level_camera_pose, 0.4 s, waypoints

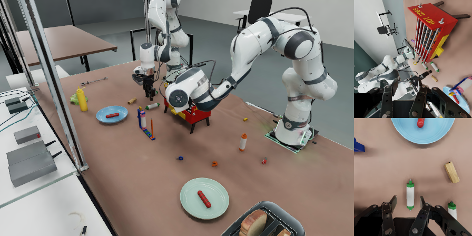R -186 715 1344, -2 100 3, -55 -3 84, 58. L -22 502 1051, -7 32 94, -36 87 -33, 48. Camera 806, 0 55 84, 100 0 0
R454679586498600503445497584058 L494625513493532594464587467048

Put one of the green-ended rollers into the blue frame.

R454678587498600503445497584058 L493632513490530595461587469048
